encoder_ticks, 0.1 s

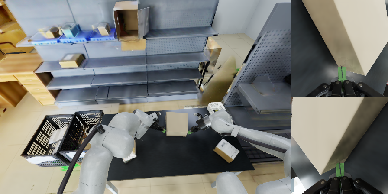R joints 95 -70 -111 -126 -34 134 -12, 515 -306 46, -1 68 -73, 28 -70 -66, 0. L joints -22 39 -8 -105 -67 139 57, 543 -93 44, -9 -70 -71, -45 -61 66, 1. Camera -49 57 1103, 69 0 -72, -4 -100 -4
3134,1255,780,618,1662,3568,1915,0,1802,2490,1962,856,1290,3627,2698,1

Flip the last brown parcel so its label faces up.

3156,1261,769,619,1653,3599,1945,0,1786,2523,1961,896,1292,3644,2676,0
